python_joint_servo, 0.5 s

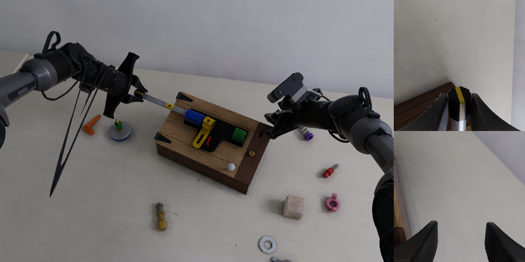R joints 5 121 -85 56 31 -93, 526 -159 124, 55 48 -68, 77 -61 19, 42. L joints -3 122 -93 -34 42 -50, 517 192 123, 45 -40 -80, 79 -24 56, 20. Camera 9 -63 697, 59 12 -80, 20 -98 0
right.servo_j([0.090, 2.119, -1.488, 0.973, 0.539, -1.617])
right.gripper.move(0.042)
left.servo_j([-0.048, 2.135, -1.626, -0.602, 0.731, -0.877])
left.gripper.move(0.020)

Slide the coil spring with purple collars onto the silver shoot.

right.servo_j([-0.113, 2.304, -1.579, 1.064, 0.544, -1.540])
left.servo_j([-0.048, 2.135, -1.627, -0.601, 0.732, -0.877])
left.gripper.move(0.000)
